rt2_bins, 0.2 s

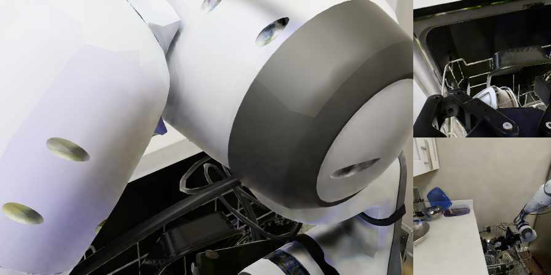R 481 241 -122, 21 92 -33, 95 -27 -14, 88. Camera 52 -270 568, 54 61 -57, 75 -66 0

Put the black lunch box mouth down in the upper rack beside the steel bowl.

0 128 128 128 128 127 128 0
